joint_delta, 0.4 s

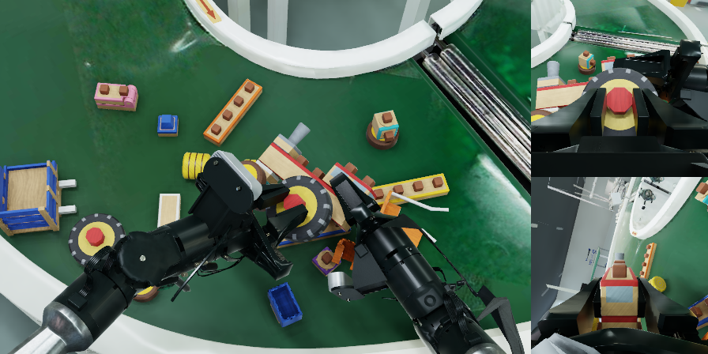R joints 30 105 -52 -16 -41 -97, 422 0 161, 75 65 -12, 14 -33 -93, 31. L joints -25 82 -57 -65 21 63, 359 58 216, 64 -64 -43, -65 -74 13, 24. Camera 10 22 1019, 42 9 -90, 20 -98 0

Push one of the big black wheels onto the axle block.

R502501501497491509469 L507509495499513501476
